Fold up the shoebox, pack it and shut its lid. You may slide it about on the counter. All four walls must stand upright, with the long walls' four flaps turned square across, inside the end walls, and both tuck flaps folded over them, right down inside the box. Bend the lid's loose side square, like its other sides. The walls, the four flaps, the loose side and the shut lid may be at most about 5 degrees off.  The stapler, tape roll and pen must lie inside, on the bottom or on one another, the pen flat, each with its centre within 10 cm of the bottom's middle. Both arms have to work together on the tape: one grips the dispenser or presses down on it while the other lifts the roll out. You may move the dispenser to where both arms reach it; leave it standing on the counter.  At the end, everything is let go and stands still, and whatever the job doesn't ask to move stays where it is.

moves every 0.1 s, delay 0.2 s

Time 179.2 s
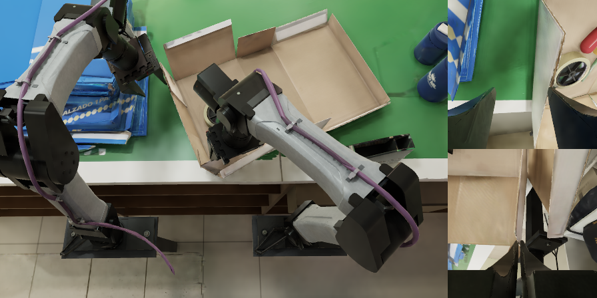C571 R497672305493600498538501408002 L460673354523595523587469538059

R505512497497500496499
R505512497497500496499
R505512497497500497499
R505512497497500496499
R505512497497500496499
R505512497497500496499
R505511497497500496499
R505512497497500496499
R505512497497500496499
R505512497497500496499
R505512497497500496499
R506512497497500496499 L501501501
R505512497497500496499 L502503502
R505512497497500496499 L502505502
R505512497497500496499 L502507501
R505512497497500496499 L503507500
R505512497497500496499 L503508498
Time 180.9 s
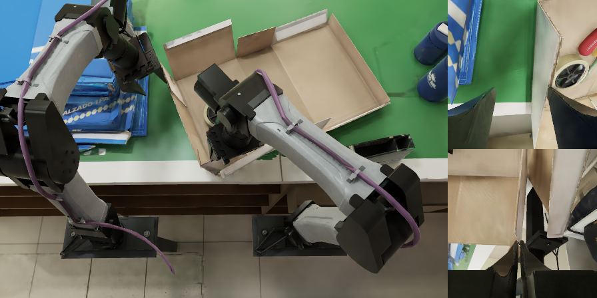C571 R497672305492600498538501408002 L460673355523594524587469537059

R505512497497500496499 L503509497
R505512497497500496499 L503510496
R505512497497500496499 L503511494
R506512497497500496499 L503513493497500500500
R505512497497500496499 L502512492496500500500
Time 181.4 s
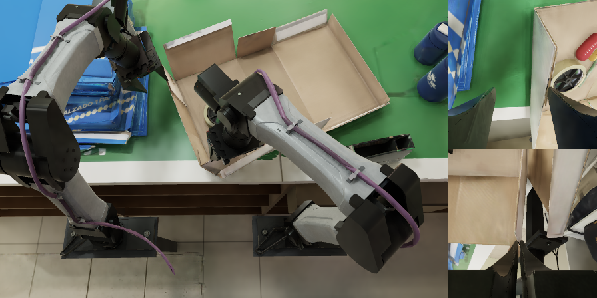C571 R497672305492600498538501408002 L461674357524594526587468537059

R505512497497500496499 L501512491496500501500
R506512497497500496499 L502512491495500502500
R505512497497500496499 L503511492495500502500
R505512497497500496499 L504511493495500502500
R506512497497500496499 L506510494495500502500
R505511497497500496499 L508510495495500502500
R506512497497500496499 L509509495496500502500
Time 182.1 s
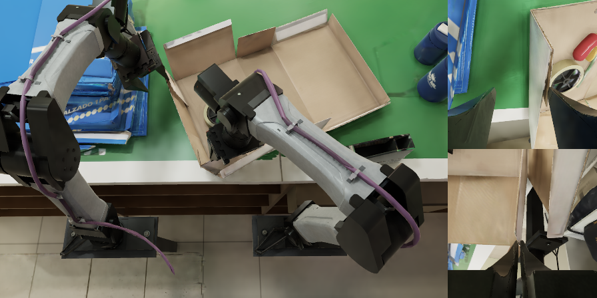C571 R497672305492600498538501408002 L461674358525593527587466536059

R505512497497500496499 L509509495495499502500
R505512497497500496499 L509509495495499502500
R506512497497500496499 L509509496495500502500
R506512497497500496499 L509509495495500502500
R505512497497500496499 L509509495495500502500
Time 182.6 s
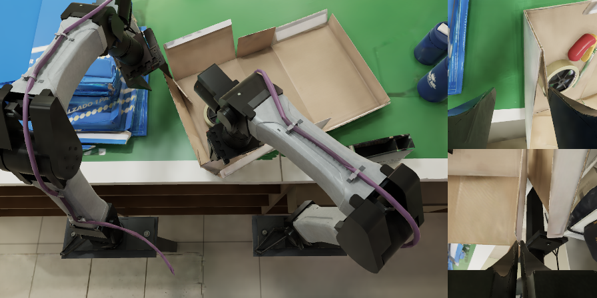C571 R497672305492600498538501408002 L464674359526593527586465536059

R505511497497500496499 L509509495495500503500
R505511497497500496499 L509509496495500503500
R506512497497500496499 L509509496495500503500
R505512498497500496499 L510509496495500503500
R505512497497500496499 L510509497495500503500
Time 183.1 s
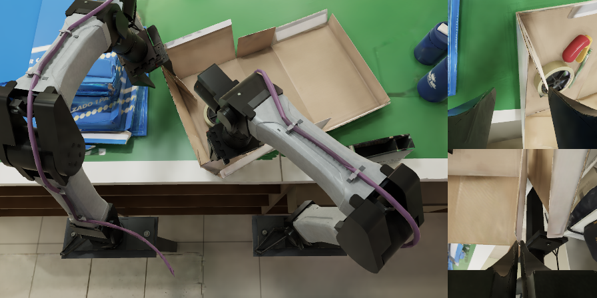C571 R497672305492600498538501408002 L466673360526593527586465536059

R505511497497500496499 L511509498495500503500
R506512497497500496499 L511509498495499503500
R506512497497500496499 L511509498495499503500
R506512497497500496499 L510509497495500503500
R505511497497500496499 L509509495495500502500
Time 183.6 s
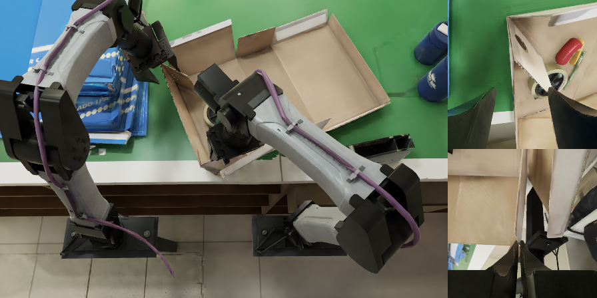C571 R497672305492600498538501408002 L469672363526593527586465536059

R506512497497500496499 L506507494496500502500
R505512497497500496499 L501494496
R505511497497500496499 L498484495
R506511497497500496499 L498482497
R505512498497500496499 L499483499
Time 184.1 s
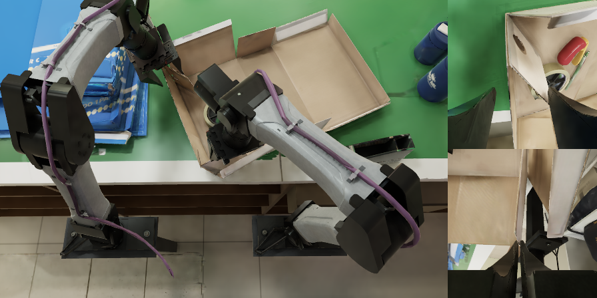C571 R497672305492600498538501408002 L470674362525594523587468537059

R505512498497500496499 L500488498
R505511497497500496499 L500491498
R506512497497500496499 L500493498
R505511498497500496499 L500493498
R505512497497500496499 L500493498
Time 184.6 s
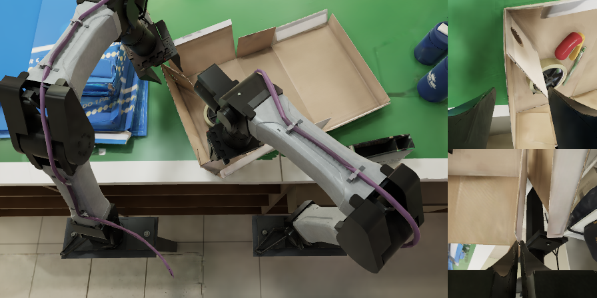C571 R497672305492600498538501408002 L470671362525594522587468537059

R505511498497500496499 L500494498
R506511497497500496499 L500494499
R505511497497500496499 L500495499
R505512498497500496499 L499495499
R505511498497500496499 L499496499
R506511497497500496499 L500495500
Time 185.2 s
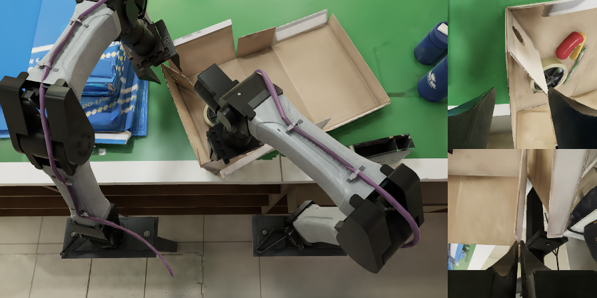C571 R497672305492600498538501408002 L470671362524594522587469537059

R505511497497500496499 L500495500
R505512497497500496499 L500496500
R505511498497500496499 L500497500
R506512497497500496499
R505511498497500496499
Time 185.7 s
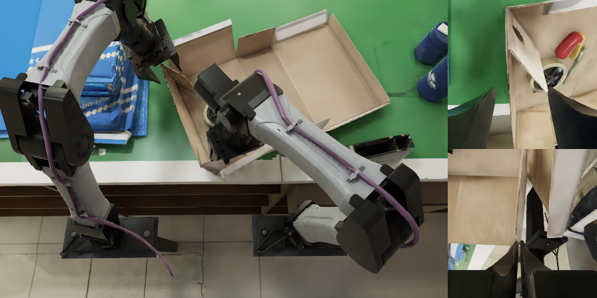C571 R497672305492600498538501408002 L470670362524594523587469537059

R506511497497500496499
R505511498497500496499
R505511498497500496499 L497503494500500500524
R506512497497500496499 L494505488500500500524
R506511497497500496499 L492508481499500500514
R505511498497500496499 L491512478
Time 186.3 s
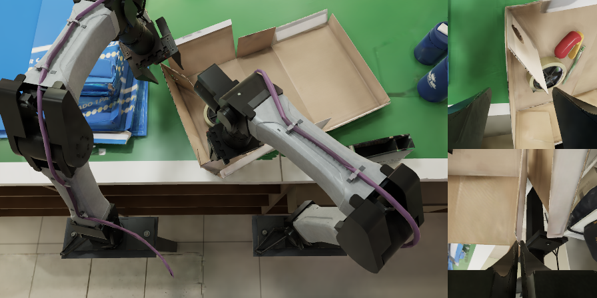C571 R497672305492600498538501408002 L470669361524594524587468537076

R505511498497500496499 L489515479
R506511498497500496499 L488516479498500500500
R506512497497500496499 L490514485
R505511498497500496499 L494512490
R505512498497500496499 L496511495
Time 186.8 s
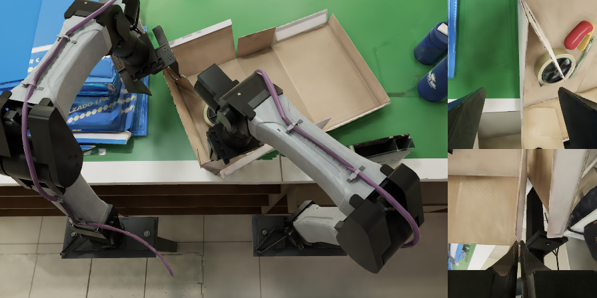C571 R497672305492600498538501408002 L467670354524594525587468538083

R506512498497500496499 L497512495
R506512497497500496499 L499518496
R505511497497500496499 L500524497
R505511498497500496499 L502527497497502500500
R506512498497500496499 L504528497497502500500
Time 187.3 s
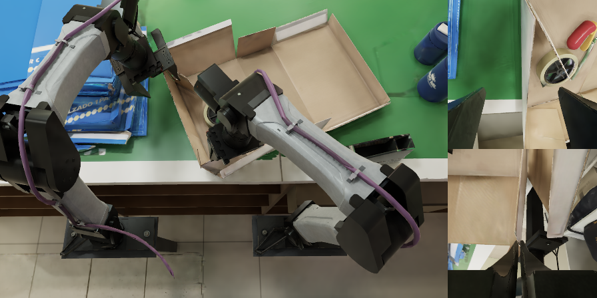C571 R497672305492600498538501408002 L466671354524593526586467538083

R506511498497500496499 L503524496496501500500
R506512498497500496499 L502520494495501501500
R505512498497500496499 L504516502495501500500
R506512498497500496499 L505514509495501501500
R506512498497500496499 L506513517496501500500
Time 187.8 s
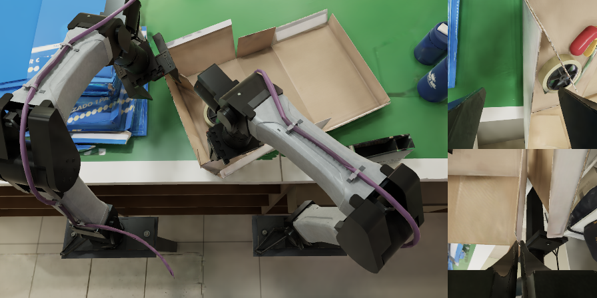C571 R497672305492600498538501408002 L466675354525593527586466537083

R506512498497500496499 L506509521497501500500
R506511498497500496499 L505507522497501500500
R506512498497500496499 L503508522497501500500
R506512498497500496499 L502509522497501500500
R506511498497500496499 L501510520496502500500
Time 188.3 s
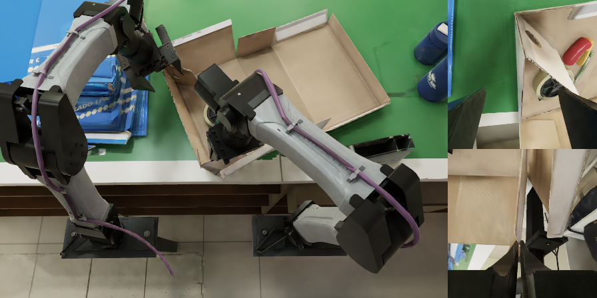C571 R497672305492600498538501408002 L468675361524593527586467537083

R506512498497500496499 L499511518496502500500
R506512498497500496499 L498511516497501500500
R506511498497500496499 L498512512497501500500
R506512498497500496499 L499512509497501500500
R505512498497500496499 L499513508496502500500
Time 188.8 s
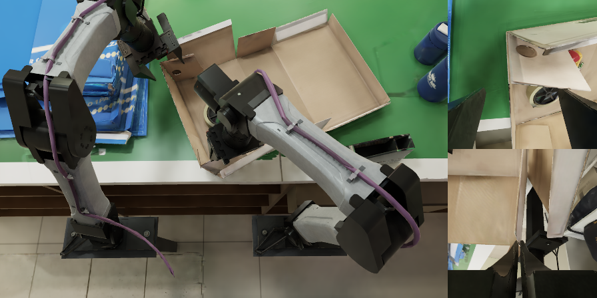C571 R497672305492600498538501408002 L468674368524593527587467538083

R506512498497500496499 L498513508496502500500
R506512498497500496499 L498513506497502500500
R506511498497500496499 L499513504497501500500
R509512499496500499499 L501506499496501500500
R511513500495500502499 L502499496496501500500
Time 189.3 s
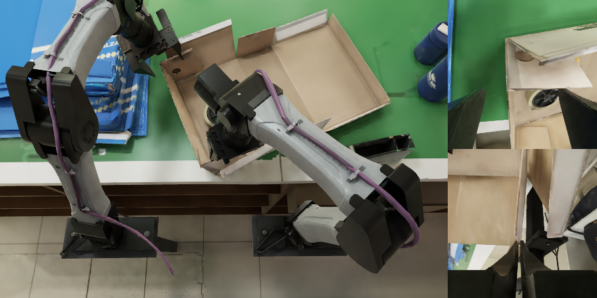C571 R497672305492600498538501408002 L467674371524593527587467537083

R512513500494499504499 L502493498497501500500
R511513499494499503499 L502491500
R510513499495498502499 L503490502
R509513498495499501499 L503492502
R507513498496499500499 L503497502
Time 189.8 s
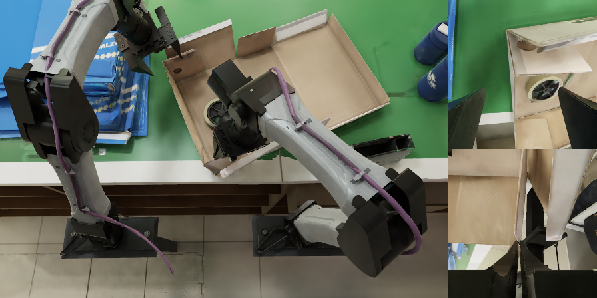C571 R499672306485599495538501408002 L467670369524594524587468538083

R508513498495499501499 L503502502
R510514499495499503499 L502506501
R510514499495499503499 L502506501
R510514499494499503499 L502506501
R510514499494498504499 L502507501
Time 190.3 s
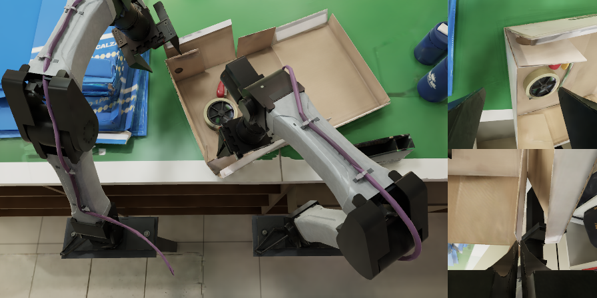C571 R501673307479598492538501407002 L467667369524594525587468538083

R509514498495498503499 L502508501
R507513498496498500499 L501507500
R505512498497499498499 L501504500
R505512498497499497499
R505512498497499497499
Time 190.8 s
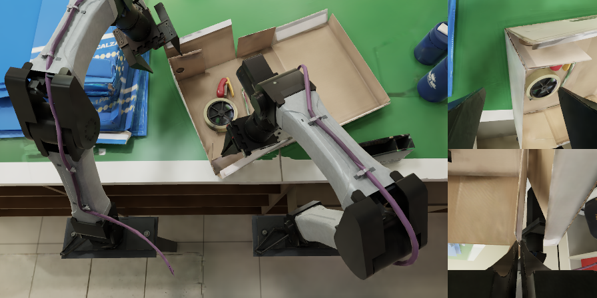C571 R503673308473596490538501407002 L467669370524594524587469538083

R505512498497499498499
R505512498497499498499
R505512497497499497499
R504512497497499497499
R504512498497499497499
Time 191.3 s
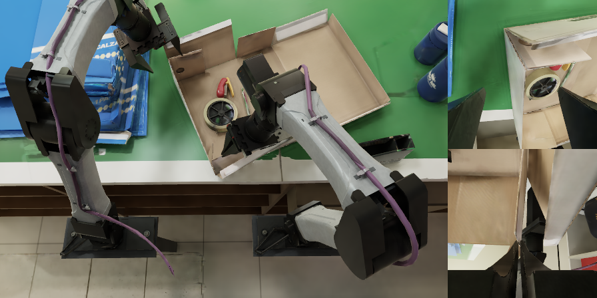C571 R503673308472595489538501407002 L467668370524594523587468538083

R504512498497499497529 L505497497503508501460
R504512498497499497529 L510493494505515501460
R505512496496499496521 L514490492507521502460
R504507498498499498500 L517486490509524502460
R503492499 L517483490510525502464
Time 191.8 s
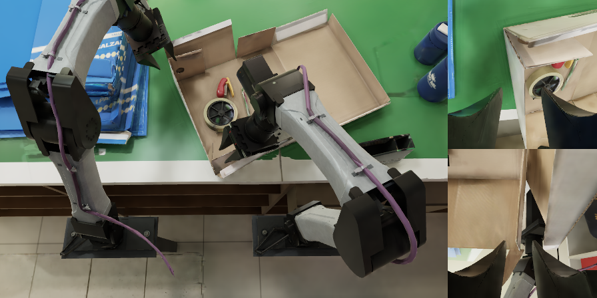C571 R503675307473596488538499407030 L469668369525594523590469531040

R502478499 L515481490511525502486
R500466503 L515477490512525502500
R497458510505500502500 L515475490513525502500
R510467515508501502500 L514473491513523501500
R525477520509501501500 L512473491512520500500
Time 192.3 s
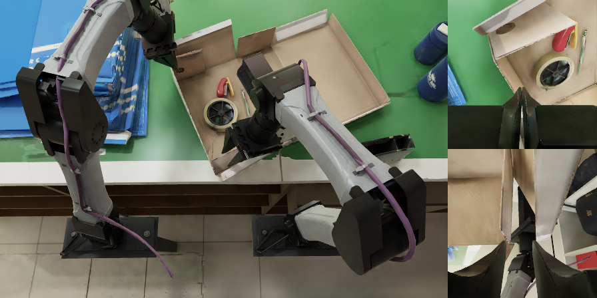C571 R505671305476596483539493408030 L476668365529593521596471500000

R536483522511501501500 L510474491511518500500
R526485517511499501500 L507477493509513500500
R526484515512498501500 L509479491509513500500
R530483517512498501500 L511481489510514500500
R537481521513499501500 L513482486510515500500
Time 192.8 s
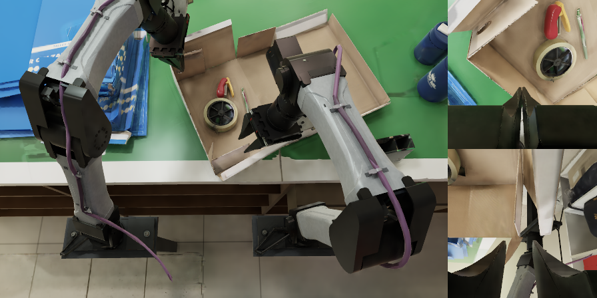C571 R515666311476596489535498406030 L481665362532592521593474475000

R526483515512497500500 L509485488508512499500
R527485515511497500500 L508491485507512500500
R532486516512498500500 L509496483507513501500
R539485520513499500500 L513497479507515501500
R526487515510497500500 L509494483506511501500
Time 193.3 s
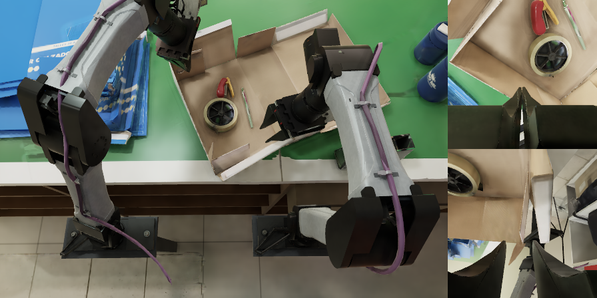C571 R527664317476597498532507406030 L486662359535591523588476459000

R526492514508496500515 L508494484507511501500
R531498516506497500515 L508495484508512501500
R537500519506498500509 L511496480508515501500
R538503520506497500500 L512496479508516501500
R538506519507496500500 L511496480508515502500
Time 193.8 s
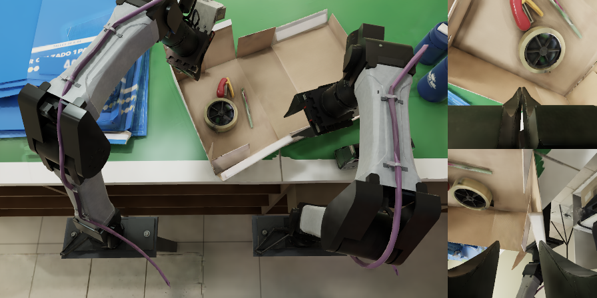C571 R541664322476597504531512406044 L492663352538590521580480443000

R538508518506496500500 L511496481508515502500
R526503514506496500500 L506496486507511501500
R526503516506496500500 L505496486507511501500
R531505518506497500500 L506497485507512501500
R538509520505498500500 L509497481508514501500
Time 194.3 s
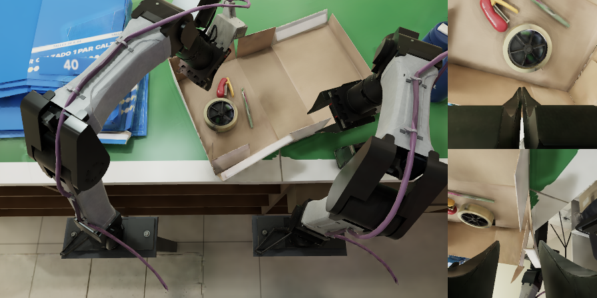C571 R555670326476597505532513406044 L498664346540590519567485428000

R527505515504498500500 L506496485507511501500
R528504515505498499500 L505496485507511501500
R533505518506498499500 L506497486508511501500
R541510520505499499500 L509499482508514502500
R529506515504499499500 L506498485506510501500
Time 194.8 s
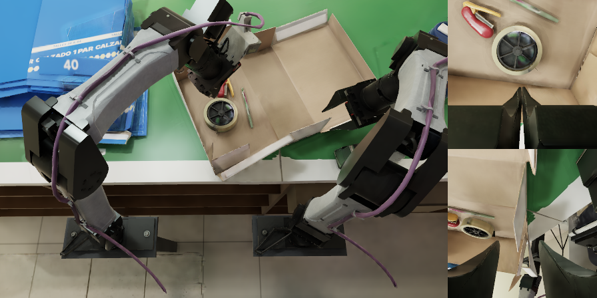C571 R566675331475597505532514406044 L502665341542589517555490417000

R528509514504498499500 L506505484506509501500
R531512516505498498500 L507512483506508500500
R532514516504499498500 L506513480506508501500
R524519511503499499500 L505520480504505501500
R518520510504499498500 L504526482504502500500
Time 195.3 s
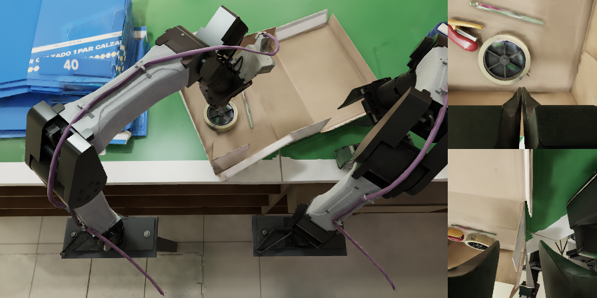C571 R578683335474596506533515407044 L508669335543589516542495410000

R514520509503500499500 L502528482
R507524503 L499532483
R503528499 L498533487
R501524498 L496527490500497501500
R501520498 L495527490499497501500
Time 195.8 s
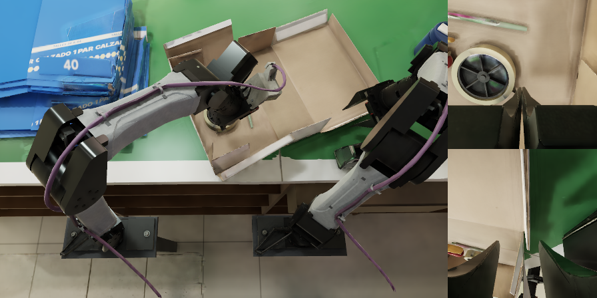C571 R584692339477597510534517408044 L512682329545588516537499407000

R501517499 L496527493499497501500
R501515499 L494529492498497502500
R501511499 L493526492498497503500
R501507499 L494523492498497503500
R501504500 L494521493499497502500
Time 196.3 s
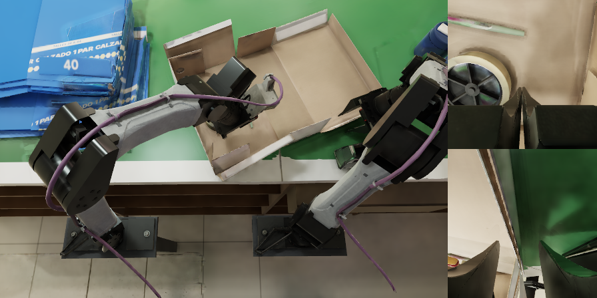C571 R583699338476597509534517407044 L512690328546587518537499407000

R501503500 L494520493498498502500
R502502500 L493519492498498503500
R501502500501500501460 L494519493498498502500
R501502500501500501460 L494518493499498502500
R501502500500500501475 L493519493498498502500
